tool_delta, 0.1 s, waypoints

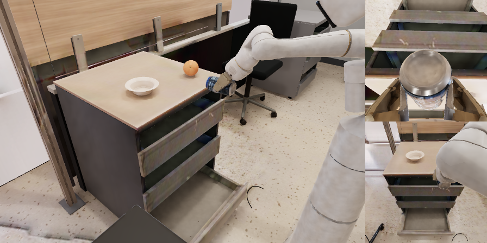R 170 476 984, -42 83 36, -64 1 -77, 67. Camera 1313, 0 56 83, 100 0 0

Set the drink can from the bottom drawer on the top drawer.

R459507498497501495459
